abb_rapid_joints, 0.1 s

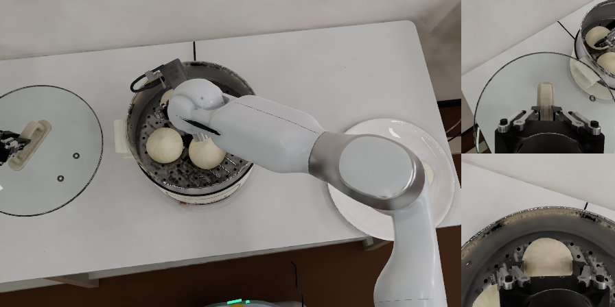R joints 28 87 -86 59 136 -32 34, 665 103 164, 41 18 -89, 41 -91 0, 76. L joints -84 -42 147 -89 -98 20 31, 551 398 308, 38 -26 -89, -56 -83 0, 18. Camera 188 18 1241, 31 -2 -95, -8 -100 0
T_ROB_R: MoveAbsJ [28.2,87.0,-85.9,58.7,136.1,-31.6,33.9], vmax, fine, tool0;
T_ROB_R: g_MoveTo 75.7;
T_ROB_L: MoveAbsJ [-84.3,-42.4,147.3,-89.4,-98.1,20.3,30.8], vmax, fine, tool0;
T_ROB_L: g_MoveTo 18.5;

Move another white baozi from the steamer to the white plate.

T_ROB_R: MoveAbsJ [33.6,84.5,-83.6,63.0,139.8,-34.2,37.3], vmax, fine, tool0;
T_ROB_R: g_MoveTo 73.5;
T_ROB_L: g_MoveTo 0.0;
